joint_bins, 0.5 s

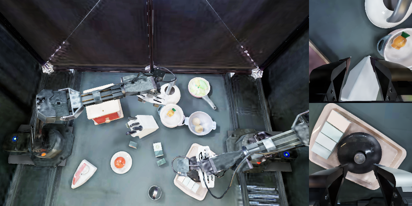R joints 19 -11 43 -1 57 19, -88 -226 69, 1 1 -100, 100 3 1, 47. L joints 20 32 -26 7 84 -53, 191 4 119, 12 4 -99, -31 -95 -8, 36. Camera -140 -26 922, 38 1 -93, 3 -100 0

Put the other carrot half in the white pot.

128 128 128 128 128 128 196 145 96 170 115 123 129 174
